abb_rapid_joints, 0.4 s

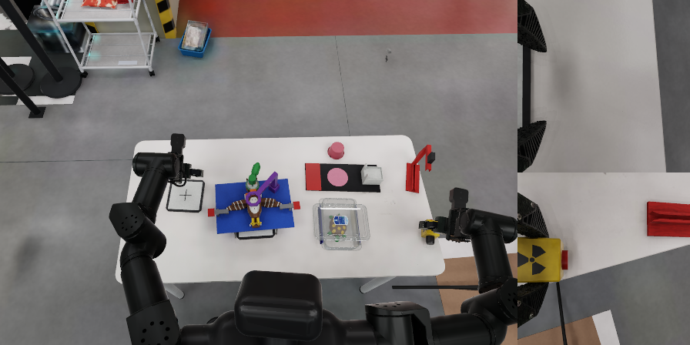R joints -21 -71 21 -69 -77 62 -2, 388 -624 24, 27 -7 -96, -26 -97 0, 48. L joints -73 26 -71 -36 77 56 7, 644 303 20, 38 -3 -92, -8 -100 0, 80. Camera 1 41 1280, 45 -2 -89, -3 -100 1
T_ROB_R: MoveAbsJ [-20.8,-70.8,21.2,-68.6,-77.1,61.9,-1.9], vmax, fine, tool0;
T_ROB_R: g_MoveTo 47.9;
T_ROB_L: MoveAbsJ [-73.0,26.2,-70.7,-36.2,76.8,55.6,7.1], vmax, fine, tool0;
T_ROB_L: g_MoveTo 80.3;

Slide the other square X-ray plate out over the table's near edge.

T_ROB_R: MoveAbsJ [-20.6,-70.9,21.1,-68.7,-77.2,61.7,-1.9], vmax, fine, tool0;
T_ROB_R: g_MoveTo 4.1;
T_ROB_L: MoveAbsJ [-69.5,28.1,-70.1,-39.6,77.2,51.6,8.6], vmax, fine, tool0;
T_ROB_L: g_MoveTo 80.1;
